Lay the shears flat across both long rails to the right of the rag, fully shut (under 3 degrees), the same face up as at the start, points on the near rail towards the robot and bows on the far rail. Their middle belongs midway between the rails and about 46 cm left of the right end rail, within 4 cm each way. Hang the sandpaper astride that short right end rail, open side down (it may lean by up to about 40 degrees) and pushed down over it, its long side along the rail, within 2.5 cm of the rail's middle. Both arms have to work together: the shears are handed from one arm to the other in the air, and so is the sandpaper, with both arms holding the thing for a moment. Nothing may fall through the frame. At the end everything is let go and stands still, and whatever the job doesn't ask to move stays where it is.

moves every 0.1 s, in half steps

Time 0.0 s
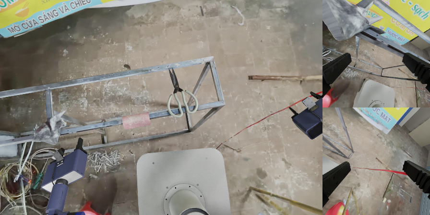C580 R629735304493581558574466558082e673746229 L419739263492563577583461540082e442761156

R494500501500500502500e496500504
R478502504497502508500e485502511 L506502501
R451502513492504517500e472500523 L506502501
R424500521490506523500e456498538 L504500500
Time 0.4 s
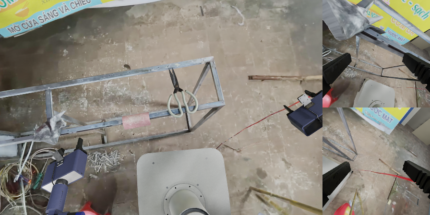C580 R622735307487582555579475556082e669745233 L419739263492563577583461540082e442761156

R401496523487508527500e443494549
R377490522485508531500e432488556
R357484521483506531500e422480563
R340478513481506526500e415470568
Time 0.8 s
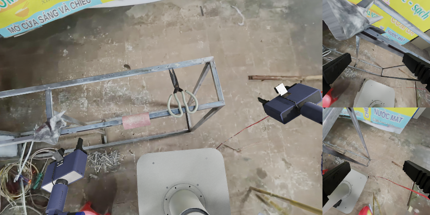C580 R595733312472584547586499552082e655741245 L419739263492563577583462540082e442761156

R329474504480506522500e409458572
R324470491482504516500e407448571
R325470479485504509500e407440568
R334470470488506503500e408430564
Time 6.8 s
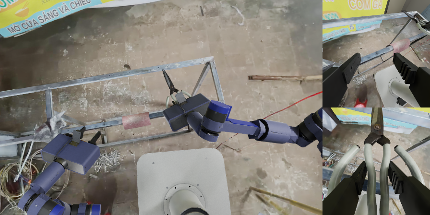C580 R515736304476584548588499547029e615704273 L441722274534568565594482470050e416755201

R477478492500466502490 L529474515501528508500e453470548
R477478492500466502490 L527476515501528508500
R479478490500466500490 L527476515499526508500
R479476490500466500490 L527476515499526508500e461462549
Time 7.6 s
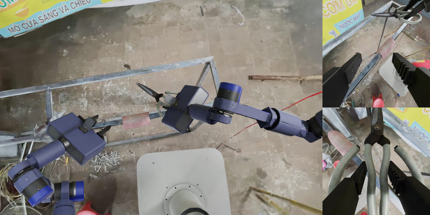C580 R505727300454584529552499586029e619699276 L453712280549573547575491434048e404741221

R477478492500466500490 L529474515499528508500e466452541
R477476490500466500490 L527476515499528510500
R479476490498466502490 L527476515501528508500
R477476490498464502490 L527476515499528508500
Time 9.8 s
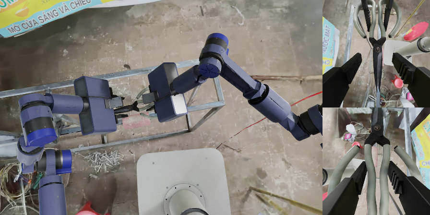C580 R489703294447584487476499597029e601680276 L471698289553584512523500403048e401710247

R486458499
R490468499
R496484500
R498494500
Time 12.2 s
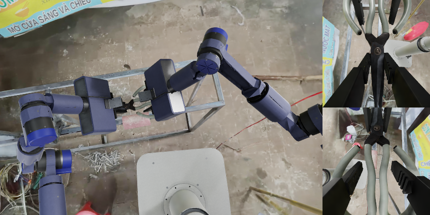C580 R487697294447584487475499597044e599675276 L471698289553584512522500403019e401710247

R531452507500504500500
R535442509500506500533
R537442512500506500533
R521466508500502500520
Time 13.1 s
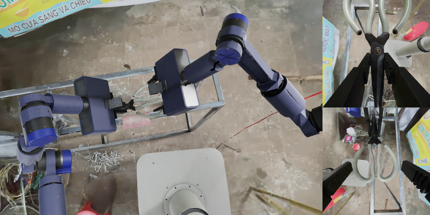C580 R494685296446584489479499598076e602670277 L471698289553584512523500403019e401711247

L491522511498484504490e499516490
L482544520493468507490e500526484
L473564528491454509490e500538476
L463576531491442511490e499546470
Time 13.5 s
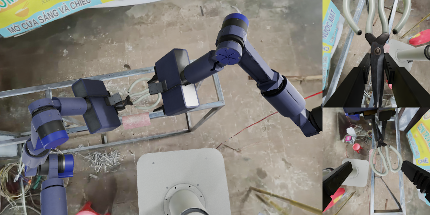C580 R494685296446584489479499598076e602670277 L467708294544587521548497412019e401716243

L455582528493434511490e499552464
L450584523497430510490e500556456
L446584519499426508490e503558452
L443576513501424506490e503556450
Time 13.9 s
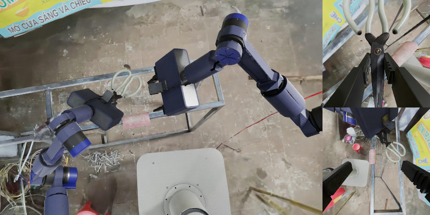C580 R494685296446584489479499598076e602670277 L456725299522590537587499450019e402727235

L443566503506428505490e503552448
L446554497510434503490e501548448
L451544491512440499490e503544450
L457534488512446497490e502538454
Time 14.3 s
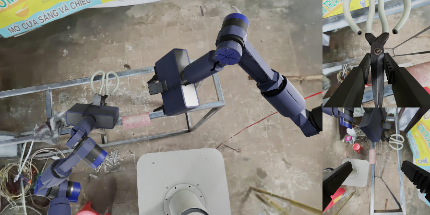C580 R494685296446584489479499598076e602670277 L445735298500587549600501497019e402737225

L467524487512456497490e502530462
L475514488510470499490e501520472
L485508493506484501490e500512482
L494504497502494500490e501504494
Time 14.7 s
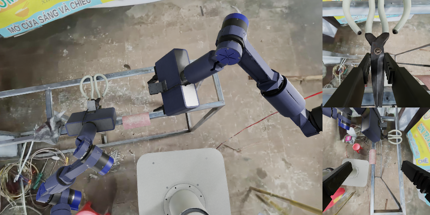C580 R494685296446584489479499598076e602670277 L440738296491584553599500516019e402741219

hold
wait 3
L500502500
L500504500
L500506500
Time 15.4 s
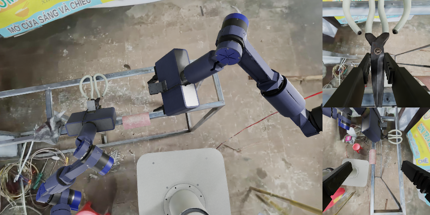C580 R494685296446584489479499598076e602670277 L440738296491584554599500517019e402741219

L500506500
L500506500
L500506500
L500504500
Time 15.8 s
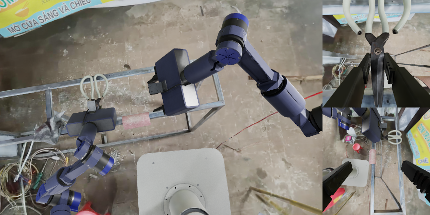C580 R494685296446584489479499598076e602670277 L440739296491584554599500517019e402741218

L500504500e486494499
L500506500e484494498
L498506500
L500506500
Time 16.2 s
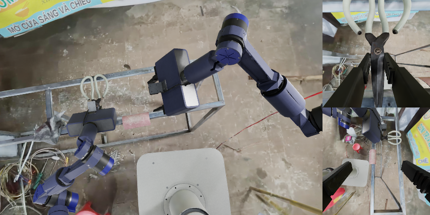C580 R494685296446584489479499598076e602670277 L440740296491584554599500517019e400741217

L500506500
L500506500
L500504500
L500504500
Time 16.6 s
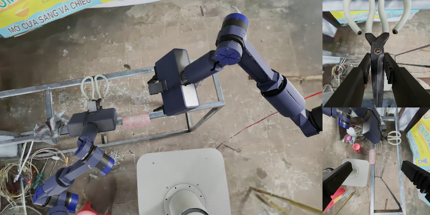C580 R494685296446584489479499598076e602670277 L440741296491584554599500517019e400741217

L500506500
L500500500
L500500500
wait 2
L500500500500500500521
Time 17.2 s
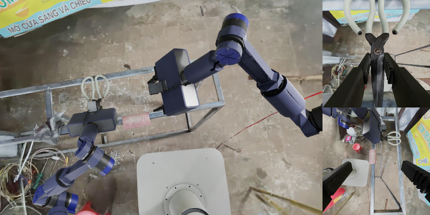C580 R494685296446584489479499598076e602670277 L440741296491584554599500517021e400741217

L500500500500500500521
L500500500500500500515
hold
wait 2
L504484484
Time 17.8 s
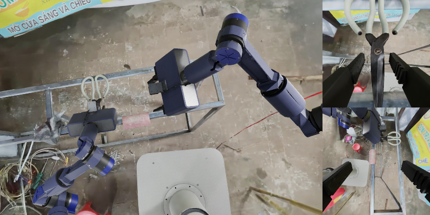C580 R494685296446584489479499598076e602670277 L440741296491584554599500517038e400741217

L505468470
L509466473500508500507
L510472477500514500507
L511480485500524500506
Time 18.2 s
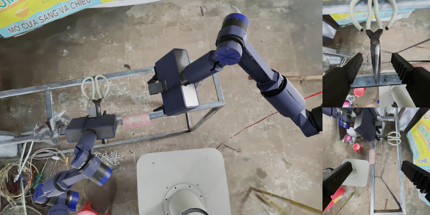C580 R494685296446584489479499598076e602670277 L442735290495584554600500509046e399740218

L513486491500532500500e461484492
L513490493500534500500e455484488
L513490495500536500500
L513490495500536498506
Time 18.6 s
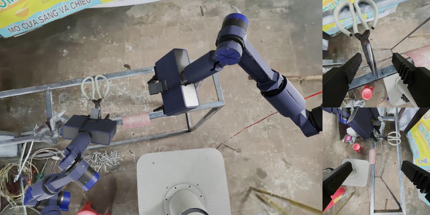C580 R494685296446584489479499598076e602670277 L445733289509584553598500482049e393737217

L513490493500534498506
L515490493500536500505
L515490493500536500500
L513490495500534500500
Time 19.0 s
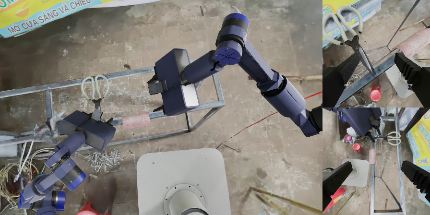C580 R494685296446584489479499598076e602670277 L449731287523584549590500457056e389736215

L513490495500534500500
L513488493500536498506
L515488493500536498506
L513490495500534500505
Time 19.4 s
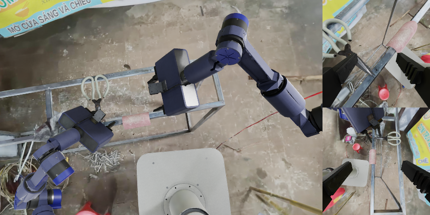C580 R494685296446584489479499598076e602670277 L452729286536584541575500434062e386734216

L513490493500534500500
L513490493500536500500
L515490493500536500500
L515488495500534498506
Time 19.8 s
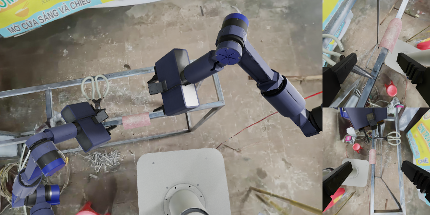C580 R494685296446584489479499598076e602670277 L455727285545584530555501416065e385731219

L513488495500534498506
L513488493500536500505
L515488493500536500500
L515488493498534500500
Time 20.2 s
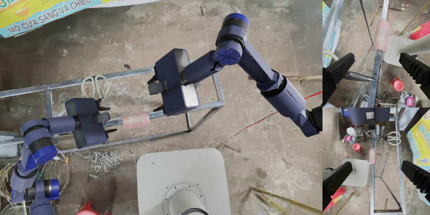C580 R494685296446584489479499598076e602670277 L457725283552584517531500405071e386728223

L513490493498536500500
L508494497500520500500
hold
hold
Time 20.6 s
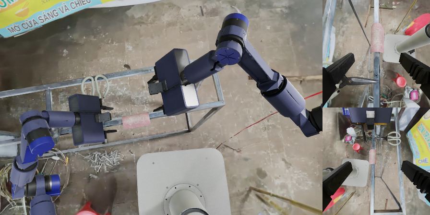C580 R494685296446584489479499598076e602670277 L458724283553584511519500402071e387726226

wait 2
L506510501
L512520501
L514524501
L510520501
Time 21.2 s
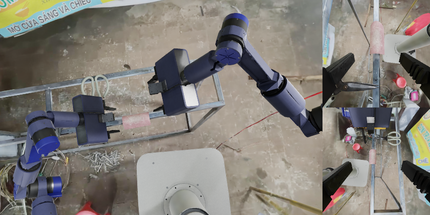C580 R494685296446584489479499598076e602670277 L460727283553584511519500402071e388728225

L510520501
L514522501
L514524501
L510520501
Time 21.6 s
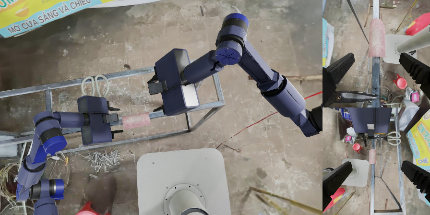C580 R494685296446584489479499598076e602670277 L463732284553584511519500402071e389730223

L510520501
L512524501
L514526501
L512520501
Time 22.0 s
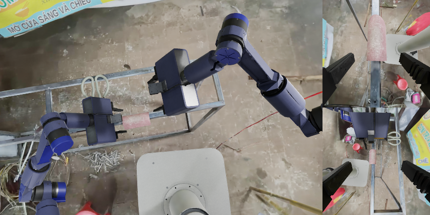C580 R494685296446584489479499598076e602670277 L465736284553584511519500402071e391733222

L510520501
L512524501
L512526501
L510520501
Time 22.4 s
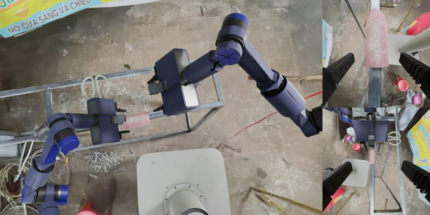C580 R494685296446584489479499598076e602670277 L468741284553584511519500402071e392735220

L510520501
L512522503
L512526503
L510520501
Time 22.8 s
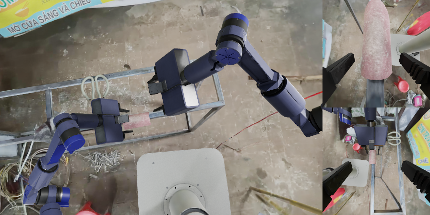C580 R494685296446584489479499598076e602670277 L470746285553584511519500402071e393736219

L504510500500500500495
L500502500500500500495
L500500500500500500491
L500500500500500500491
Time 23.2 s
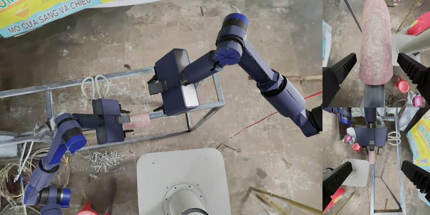C580 R494685296446584489479499598076e602670277 L470746285553584511519500402063e393737218

L500500500500500500491
L500500500500500500491
L500500500500500500491
L500500500500500500491
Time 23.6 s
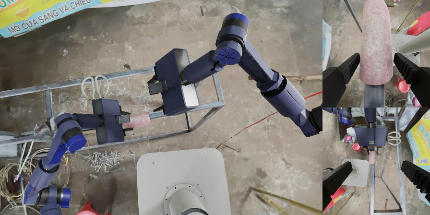C580 R494685296446584489479499598076e602670277 L470746285553584511519500402052e393737218

L500500500500500500491
L500500500500500500491
L500500500500500500495
L500500500500500500495
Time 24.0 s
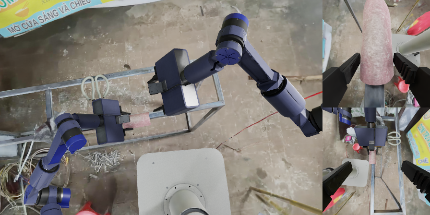C580 R494685296446584489479499598076e602670277 L470746285553584511519500402051e393736219

L500470500500500500495
L500440500500500500506
L502426502
L500428502
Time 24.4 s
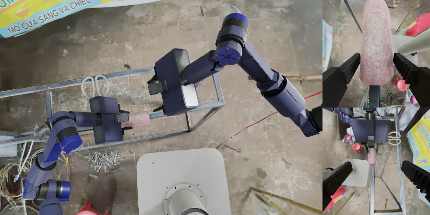C580 R494685296446584489479499598076e602670277 L470736284553584510519500402051e394733224

L500456502
L500486500
hold
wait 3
L509464509
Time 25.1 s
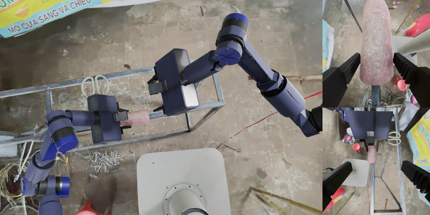C580 R494685296446584489479499598076e602670277 L471731285553584510519500402051e395729228

L519428516
L524412520502498500500
L522412520
L522412520502498500500
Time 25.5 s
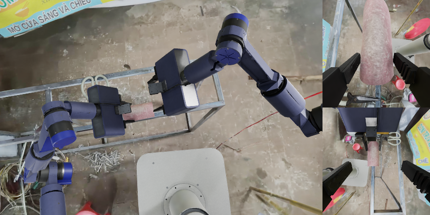C580 R494685296446584489479499598076e602670277 L475714289553584511521500402051e399719240

L522412520
L522416518
L521420514500498500500
L517426510
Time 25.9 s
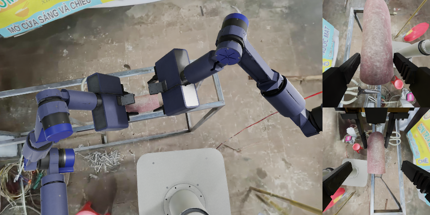C580 R494685296446584489479499598076e602670277 L479697292553584512522500403051e404707250

L516432505
L514448503
L510460503
L504478500e493478505
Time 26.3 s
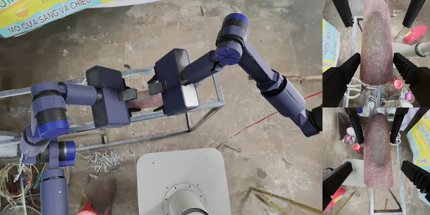C580 R494685296446584489479499598076e602670277 L482687292553584512522500403051e407699254

L502492500e488490499
hold
hold
hold
R500500498500500500495
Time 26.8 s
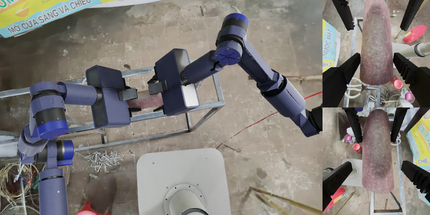C580 R494685296446584489479499598075e602670277 L482686292553584512522500402051e406698255

R500500500500500500495
R500502500500500500491
R500502500500500500491
R500500500500500500491
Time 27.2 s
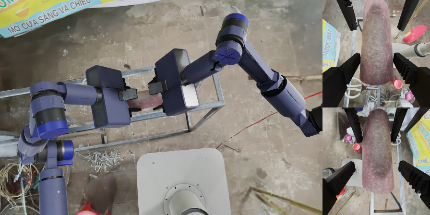C580 R494685296446584489479499598066e602670277 L482686292553584512522500402051e406698255

R500500500500502500491
R500500500500500500491
R500500500500500500491
R500500500500500500491
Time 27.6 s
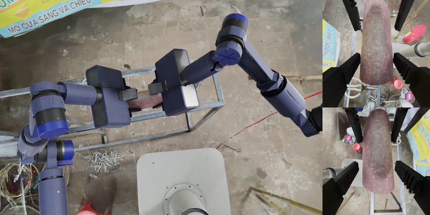C580 R494685296446584489479499598054e602670277 L482686292553584512522500402051e406698255

R500500500500500500491
R500500500500500500491
R500500500500500500491
R500500500500500500491
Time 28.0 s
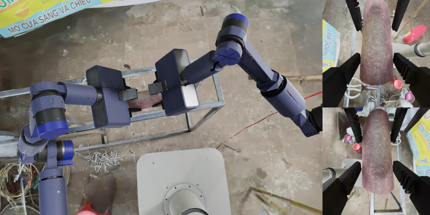C580 R494685296446584489479499598048e602670277 L482686292553584512522500402051e406698255

R500500500500500500495
R500500500500500500495
R500500500500500500495
R500500500500500500506
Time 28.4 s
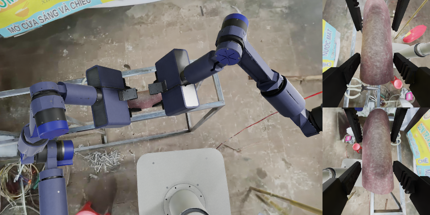C580 R494685296446584489479499598048e602670277 L482686292553584512522500402051e406698255

hold
hold
L500500500500500500518
L500500500500500500518
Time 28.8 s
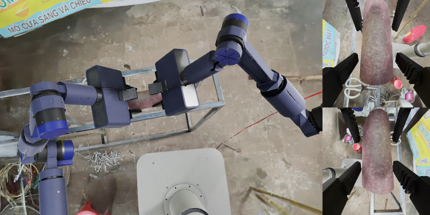C580 R494685296446584489479499598048e602670277 L482686292553584512522500402064e406698255

L500500500500500500509
hold
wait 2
L478464494500500498507
L455430490500500500507
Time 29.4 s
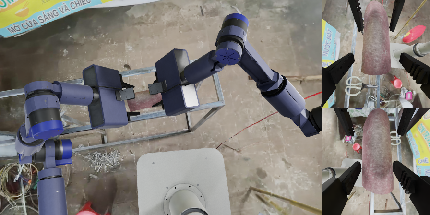C580 R494685296446584489479499598048e602670277 L479682292553584512522500402073e405695255

L445414489502500500510
L447414489502500500507e460424502
L468450495e468450497
L488484499
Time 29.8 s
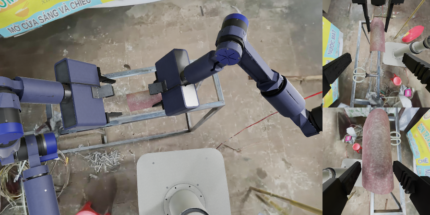C580 R494685296446584489479499598048e602670277 L470668290553584513522501403081e399683256

hold
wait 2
R504504502500502498500e500500500
R509514507500508496500e504506500
R519528514499516492500e510516503
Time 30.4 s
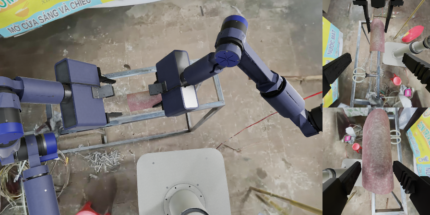C580 R495687296448585491483500599048e603671278 L470668290553584513522501403081e399683256

R530544521499524488500e514524503
R542554528499530486500e520532504
R549564533502536484500e524540504
R557570538502542484500e528544503
